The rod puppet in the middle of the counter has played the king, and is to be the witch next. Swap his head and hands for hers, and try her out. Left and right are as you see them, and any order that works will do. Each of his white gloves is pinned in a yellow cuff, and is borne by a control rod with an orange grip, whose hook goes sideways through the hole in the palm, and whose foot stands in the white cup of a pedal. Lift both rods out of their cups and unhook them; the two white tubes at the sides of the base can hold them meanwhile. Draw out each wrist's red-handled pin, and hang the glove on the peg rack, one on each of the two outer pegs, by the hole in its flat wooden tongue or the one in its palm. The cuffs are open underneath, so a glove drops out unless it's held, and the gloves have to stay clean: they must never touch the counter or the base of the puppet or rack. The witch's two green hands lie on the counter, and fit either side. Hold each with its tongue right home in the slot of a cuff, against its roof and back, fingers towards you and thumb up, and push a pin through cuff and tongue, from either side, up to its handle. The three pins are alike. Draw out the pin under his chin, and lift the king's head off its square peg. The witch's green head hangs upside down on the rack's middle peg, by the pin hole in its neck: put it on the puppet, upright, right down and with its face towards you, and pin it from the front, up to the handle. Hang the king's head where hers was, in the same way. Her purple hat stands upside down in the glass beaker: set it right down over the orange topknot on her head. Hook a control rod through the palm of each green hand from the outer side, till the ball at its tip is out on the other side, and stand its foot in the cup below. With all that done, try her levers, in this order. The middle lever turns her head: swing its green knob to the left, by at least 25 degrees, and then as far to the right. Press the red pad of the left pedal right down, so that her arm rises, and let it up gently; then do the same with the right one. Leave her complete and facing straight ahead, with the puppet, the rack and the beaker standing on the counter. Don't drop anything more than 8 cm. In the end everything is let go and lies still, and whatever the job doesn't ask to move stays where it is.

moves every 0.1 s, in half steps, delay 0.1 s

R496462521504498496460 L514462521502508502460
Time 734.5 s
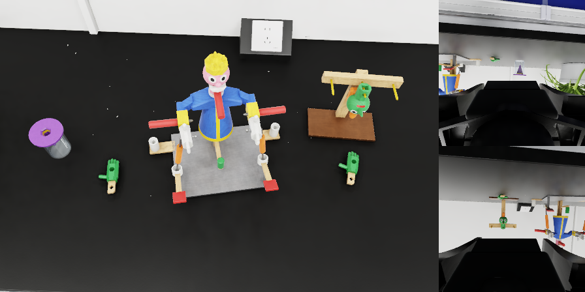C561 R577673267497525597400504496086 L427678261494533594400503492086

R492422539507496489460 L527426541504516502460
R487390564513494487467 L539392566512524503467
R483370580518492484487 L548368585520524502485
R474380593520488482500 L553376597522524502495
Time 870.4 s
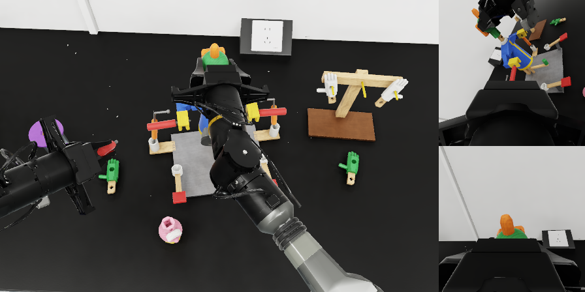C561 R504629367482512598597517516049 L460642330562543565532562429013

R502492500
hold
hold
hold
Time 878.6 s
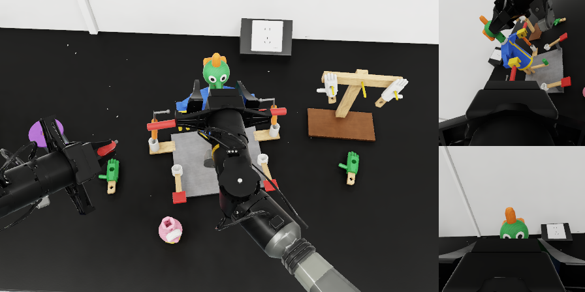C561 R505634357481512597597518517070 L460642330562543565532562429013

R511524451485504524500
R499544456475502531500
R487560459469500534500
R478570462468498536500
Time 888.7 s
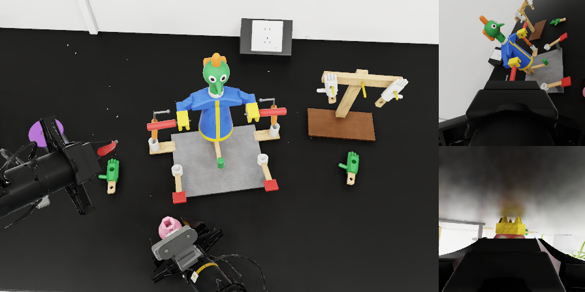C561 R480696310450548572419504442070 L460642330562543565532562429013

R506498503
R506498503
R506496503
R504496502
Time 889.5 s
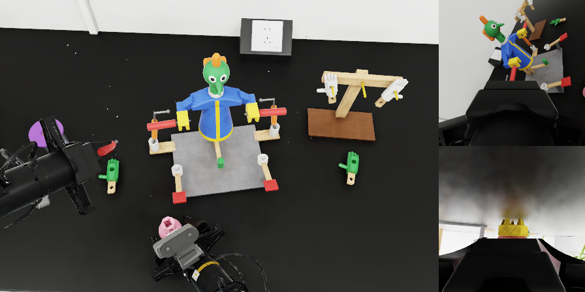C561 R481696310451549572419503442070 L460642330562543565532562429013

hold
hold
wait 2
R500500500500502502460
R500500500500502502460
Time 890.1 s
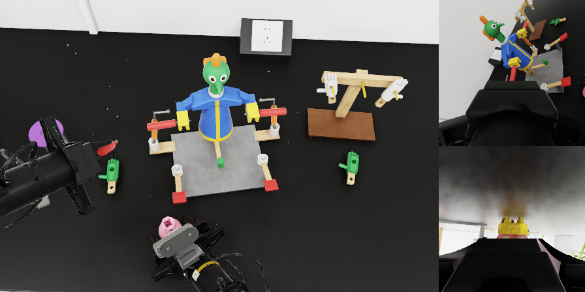C561 R481696310451549572419503442055 L460642330562543565532562429013

R500500500500500502460
R500500500500500500460
R500500500500500500460
R500500500502500500460
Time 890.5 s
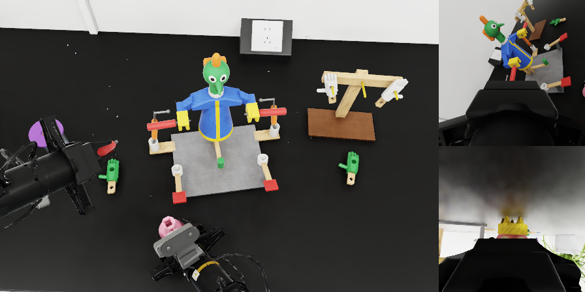C561 R481696310451549572418502443049 L460642330562543565532562429013

R500488500 L498518516504496514490
R502476500 L496536533507492529490
R502464500 L503540542513490541490
R500458498 L509536545517488544490
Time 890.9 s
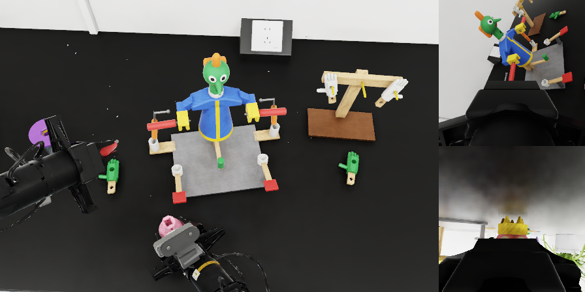C561 R481694311451549572418502443049 L460645332558547567527566430013

R520450498494502503490 L518518534520490538490
R538440496489506505490 L525502525524492532490
R552434496485508508490 L526492521525494529490
R566450511483510508490 L532484515529494525490
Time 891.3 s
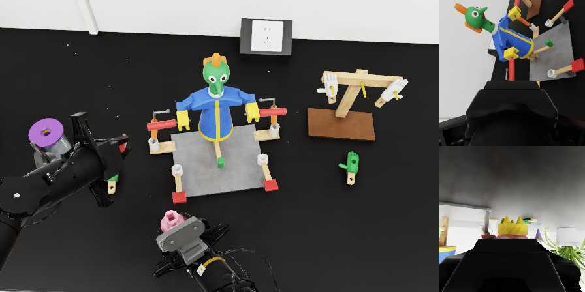C561 R484684310451549572417499444049 L465649336548551572515576436013

R571468524482510504490 L535480508531492523490
R574480532484508502490 L539474506533492523490
R551494521488504499490 L523470506528494519490
R547496525490506499490 L523460504532492515490
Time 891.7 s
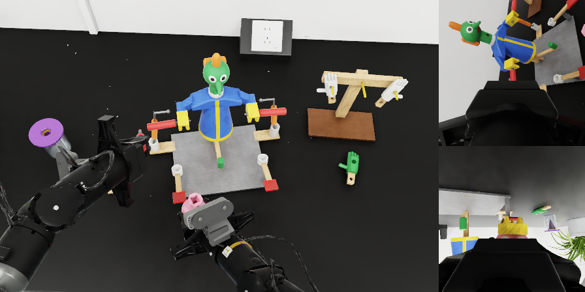C561 R495676315454551572413491451049 L474649336543547577508583445013

R550494531492506499490 L528452503538490512490
R561490540494508499490 L538446502542490512490
R544490531494506501490 L525450503536492512490
R542486534496504498490 L521448506537490508490
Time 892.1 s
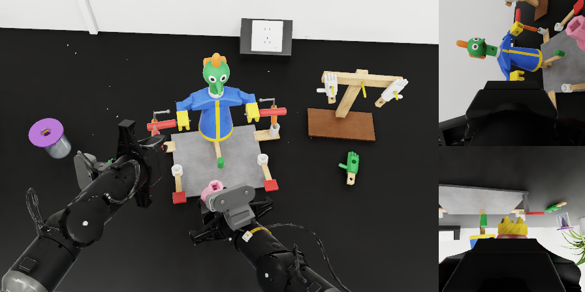C561 R505674321458553573411490456049 L482646336541539582507589454013

R547484539498506498490 L521446510541488506490
R559480546500508498490 L529442511544488501490
R544484535 L521450510539490504490
R544486533500506496490 L526456513538494502490
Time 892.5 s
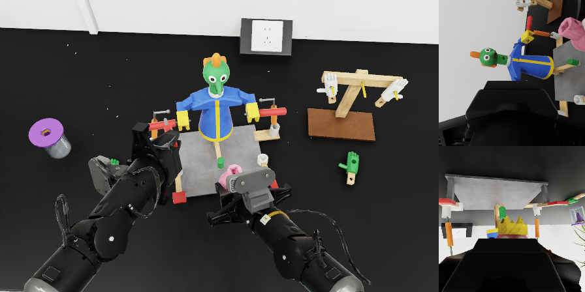C561 R513671328462553576409490461049 L488642336538528588510593465013

R550486537498506496490 L530454517542494499490
R561482544500508496490 L540448518548496497490
R546486533500506498490 L532446513544498501490
R548486531500506496490 L540450512543504503490
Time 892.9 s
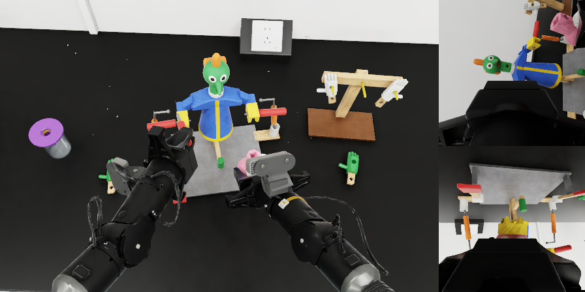C561 R523668334466553578406491466049 L494643338537519591515595474013

R554486532500508496490 L552454514545510507490
R565484539501510494490 L566456517547516509490
R548488531500508496490 L553448510545514507490
R549490529500508496490 L545448505541514510490
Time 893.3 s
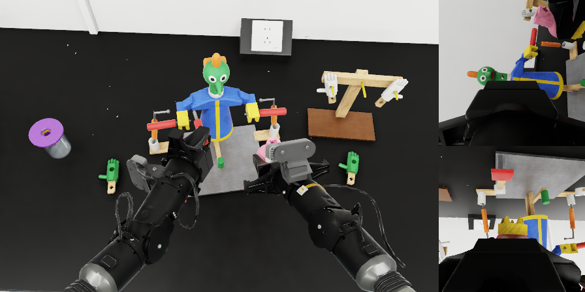C561 R534665341473552581404495471049 L503648342541513590511598481013

R556492532498510496490 L539446504540514512490
R570492537498512496490 L539448506540516514490
R551496529498508496490 L530442501537514510490
R553500528498510496490 L524438499537512506490
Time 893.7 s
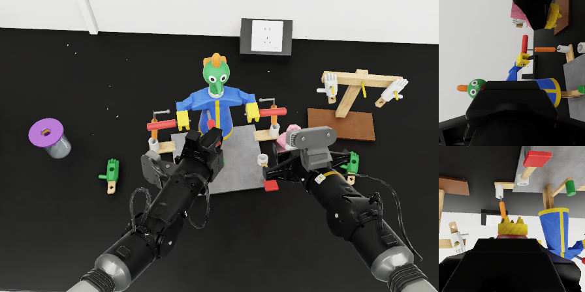C561 R542662345478552583403497476049 L507652343545513588504598483013

R560504532498510496490 L518434498537510504490
R572502536496512496490 L518432498537508504490
R555504528496510496490 L514428496536508502490
R557504526496510496490 L511422495534506500490
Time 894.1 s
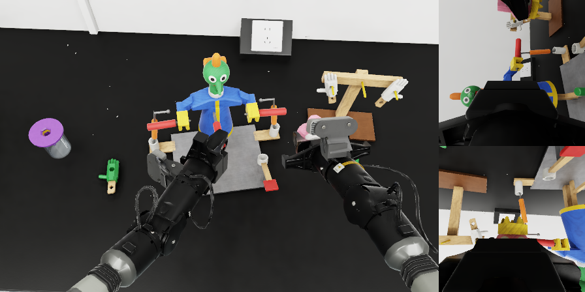C561 R553661350484552584402500482049 L509655344547514587500599484013

R561508527496512496490 L509418493534506500490
R576508532496514496490 L507416493534506498490
R557508524496510498490 L507420493534506498490
R557512524494510499490 L507420493534506498490
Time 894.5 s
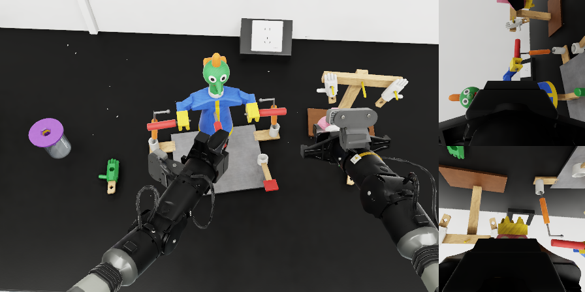C561 R564661354492553584401502488049 L509655344548513587499599485013

R563516527492510499490 L507426493530506499490
R570518529492512499490 L503438494524504497490
R557516522494510499490 L502454496518502496490
R543520521492508501490 L498474498510500497490
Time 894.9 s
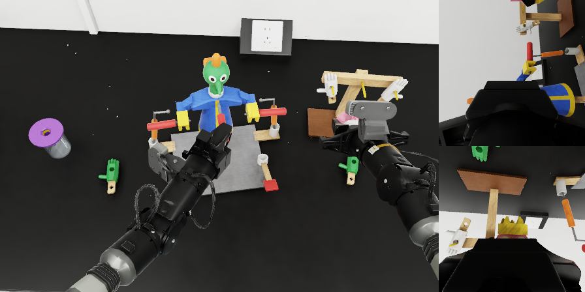C561 R575663358498556583400504495049 L511648344550504586498600496013

R532520521492508503490 L498490500
R530522519492508503490
R526518515492506503490
R522514514494506503490
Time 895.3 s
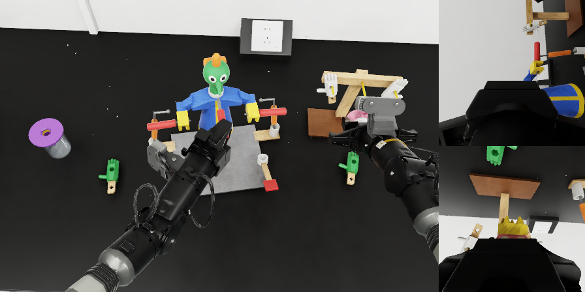C561 R581666361501559581400504499049 L510645344550501586499600499013

R515510510496504502490
R509508513496504504490
R508506515496502504490
R506506515496502504490
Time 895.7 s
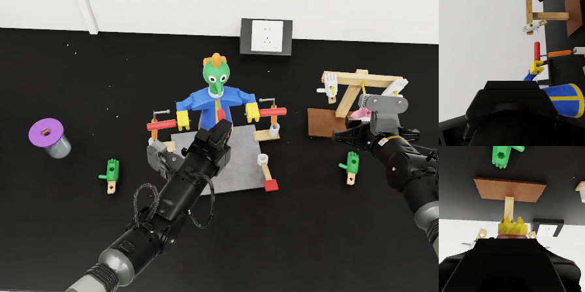C561 R583669363503561579400504501049 L510645344550501586499600499013

R506506515496502504490
R503504512496502504490
R501500506
hold
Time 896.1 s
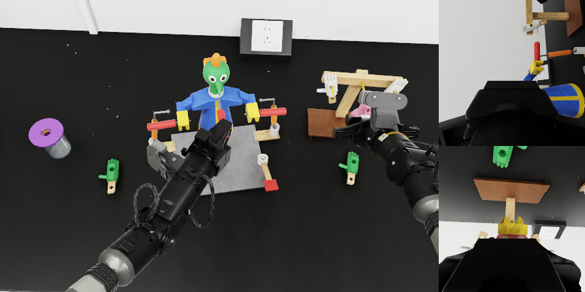C561 R584670365503562578400503501049 L510645344550501586499600499013

R500496502
R500496502
R500496502
hold
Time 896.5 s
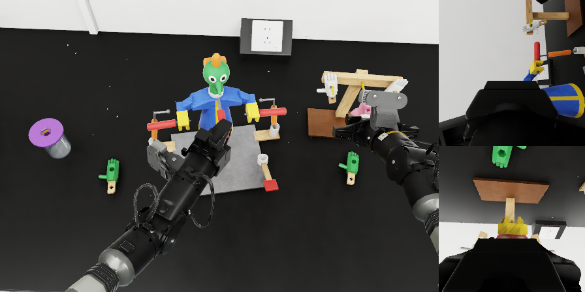C561 R584670365503562578400503501049 L510645344550501586499600499013

hold
hold
hold
hold
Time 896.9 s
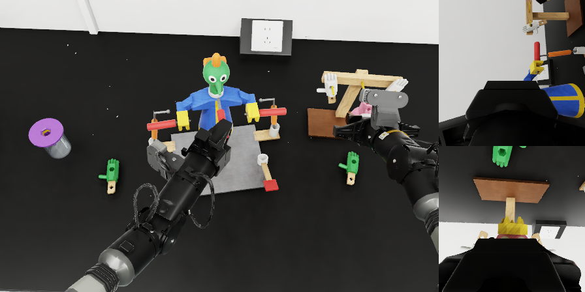C561 R584670365503562578400503501049 L510645344550501586499600499013

R500500504
R501500508
R501502510
R501502510
R501502506
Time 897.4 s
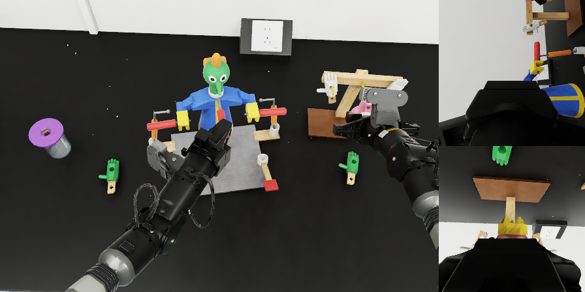C561 R584670367503562578400503501049 L510645344550501586499600499013

hold
hold
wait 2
R498498504
R499500510
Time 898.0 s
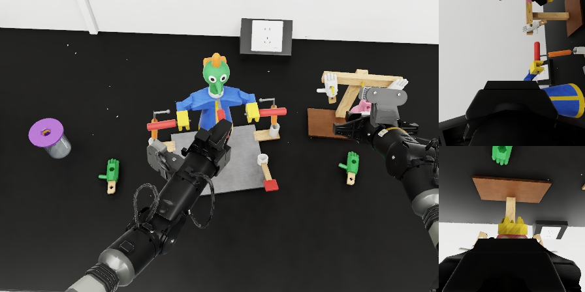C561 R584670367503562578400502501049 L510645344550501586499600499013

R500500514
R502502514
R502502514
R501502512
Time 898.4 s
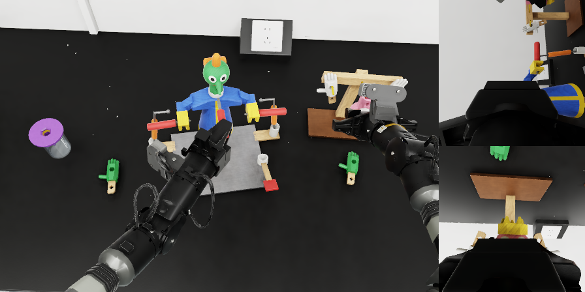C561 R585671370502563578400502502049 L510645344550501586499600499013

R499498508
R500498504
hold
hold
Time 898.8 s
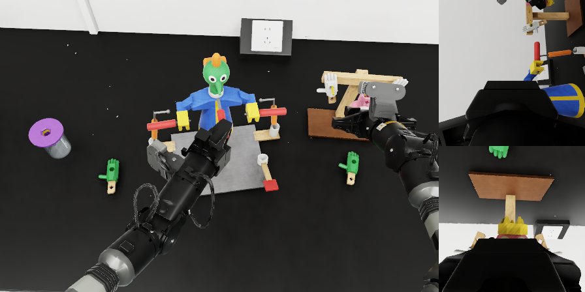C561 R585671371502563578400501502049 L510645344550501586499600499013

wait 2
R501498508
R502498516
R502502520
R500502522
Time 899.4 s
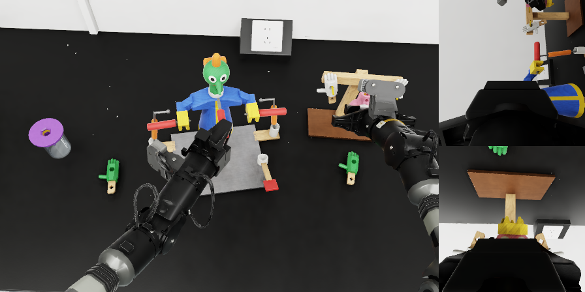C561 R585671373502563578400501502049 L510645344550501586499600499013

R502500514
R502500514
R502498514
R502498514
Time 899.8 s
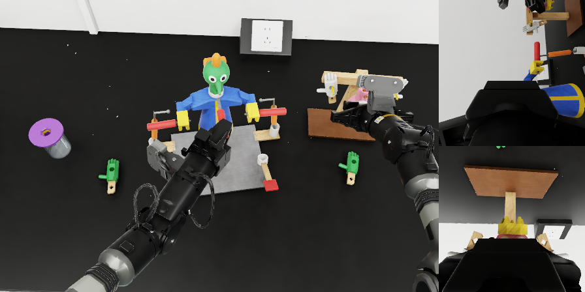C561 R585672376502563578400501502049 L510645344550501586499600499013

R501504508
R503508506
R502510504
R500508502
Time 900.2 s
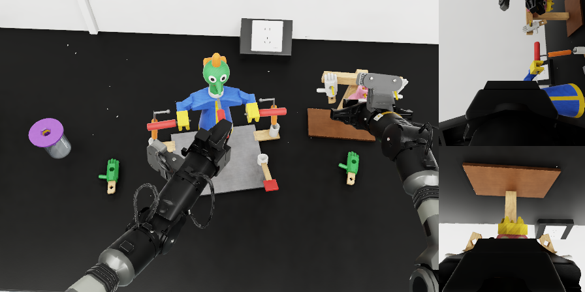C561 R585673377502563578400501502049 L510645344550501586499600499013

R500506500
R500508500
R500506500
R500506500
R500508500
R500506500
R500506498
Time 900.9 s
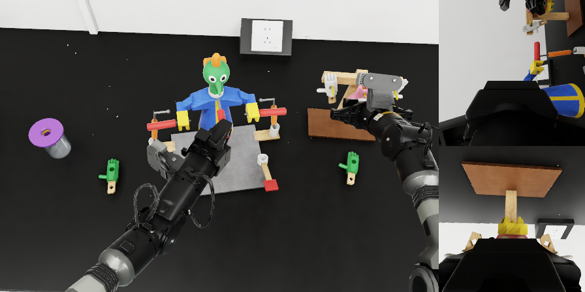C561 R585673378502562578400501502049 L510645344550501586499600499013

R500506498
R500506498
R500506498
R500506498
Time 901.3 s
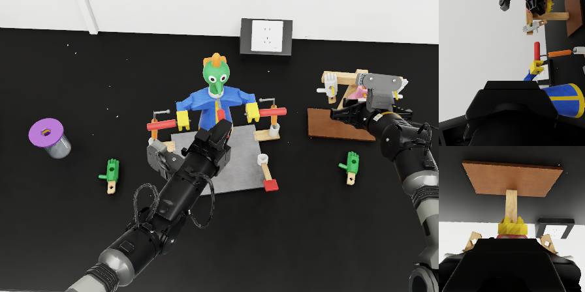C561 R585673378502562579400502502049 L510645344550501586499600499013

R500504498
R500504498
R500500498
R500494498
R498494498498500502522
R498494498498500502522
R498494498498500500518
R500490500
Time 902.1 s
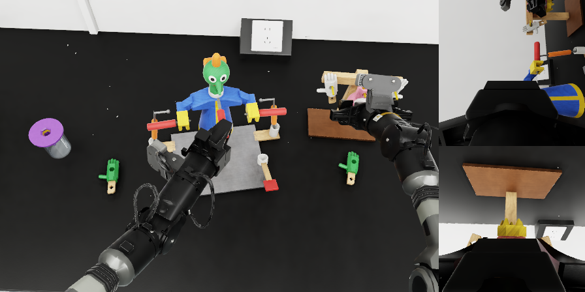C561 R585674377502563578400502502069 L510645344550501586499600499013

R500488502
R500486502
R500488502
R501478488
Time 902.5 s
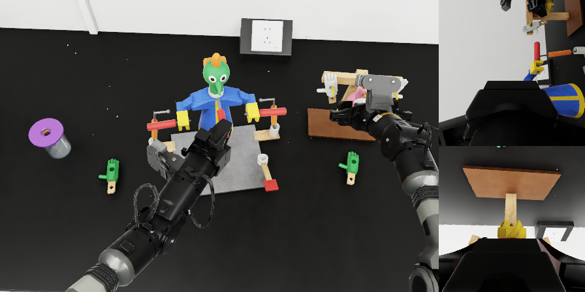C561 R585674377502563577400501502070 L510645344550501586499600499013

R501470474
R502464464
R501462458
R503466457
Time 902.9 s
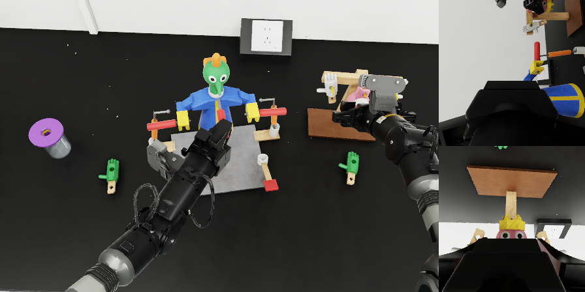C561 R585670373502563578400501502070 L510645344550501586499600499013

R503470457
R503482472
R502494486
R501504494
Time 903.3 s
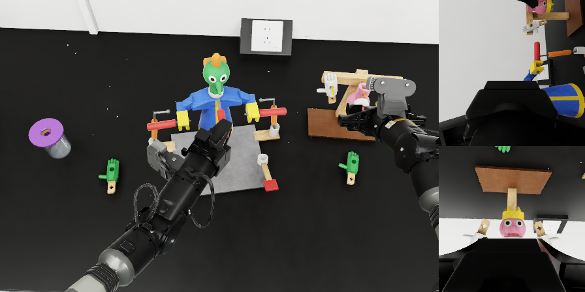C561 R585664368503562578400502502070 L510645344550501586499600499013

R502508496
R502508496
R502506498
R502504498
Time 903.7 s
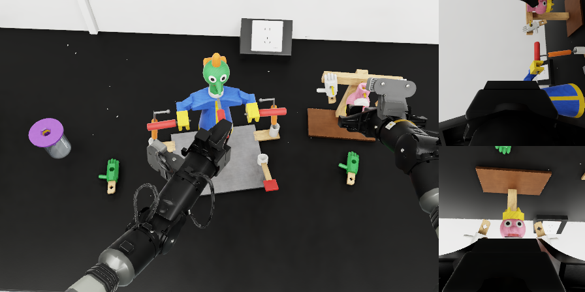C561 R585664367503562578400502502070 L510645344550501586499600499013

hold
hold
hold
hold
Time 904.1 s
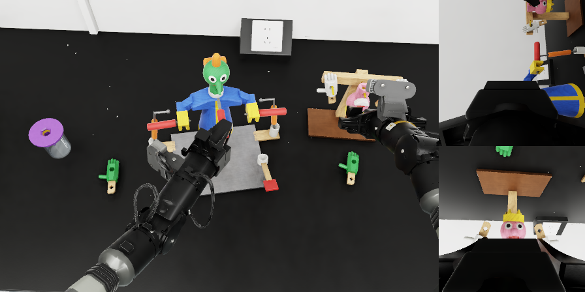C561 R585665367502563578400502502070 L510645344550501586499600499013

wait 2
L500500504
L499498508
L497498510
L498502514
L499508510
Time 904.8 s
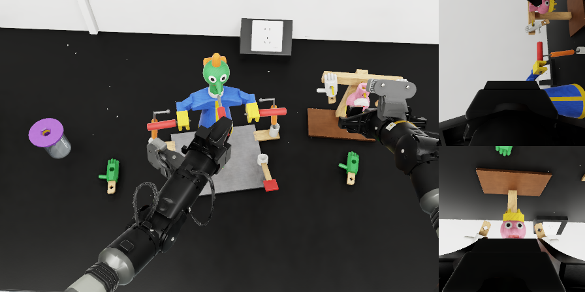C561 R585665367502563578400502502070 L511644345551500586499600500013

L499512508
L499514506
L501514506
L502512504
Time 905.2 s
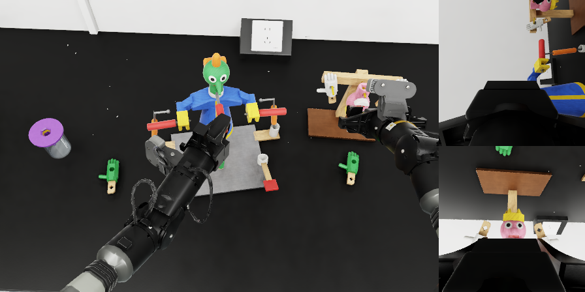C561 R585665367502563578400502502070 L510643346550500587500600500013

L502512504
L500510502
L500506502
hold
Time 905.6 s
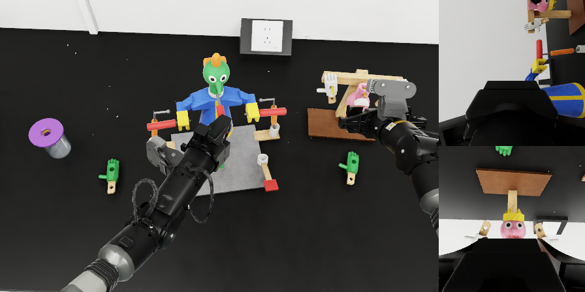C561 R585665367502563578400502502070 L510645346550501586499600499013

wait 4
L498500504
L499500508
L497500512
L498500514
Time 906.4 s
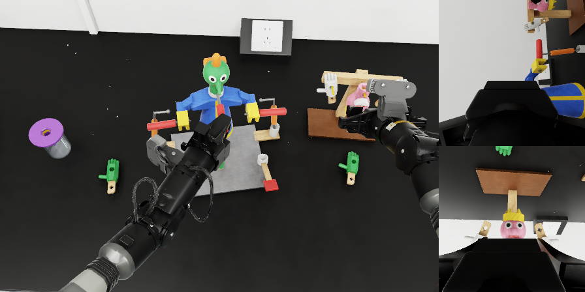C561 R585665367502563578400502502070 L510645347551501586499600499013

L498500514
L498500514
L499500508
hold
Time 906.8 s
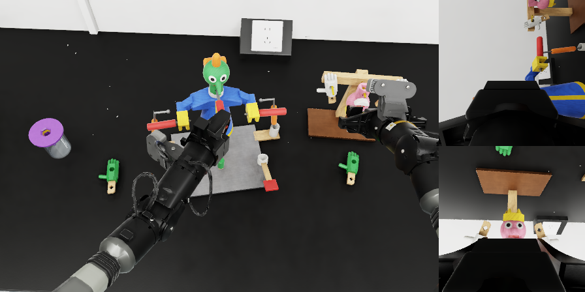C561 R585665367502563578400502502070 L510645349550501586499600499013

hold
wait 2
L499500508
L498498516
L498498514
